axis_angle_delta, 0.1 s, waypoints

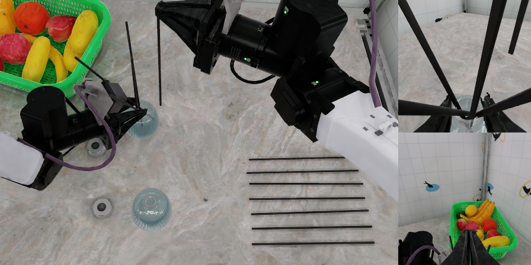R 366 -2 351, 41 91 -1, 91 -41 -1, 3. L 378 54 75, 51 -84 -21, -85 -52 1, 29. Camera 4 -5 708, 45 -9 -89, -3 -100 9

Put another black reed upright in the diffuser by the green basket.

right position: 0.2 0.6 -0.4; rotation: 0.56 -0.74 0.38 2.6; gripper: 0.0
left position: 0.1 0.1 0.0; rotation: 0.65 0.75 -0.14 0.6; gripper: 1.8
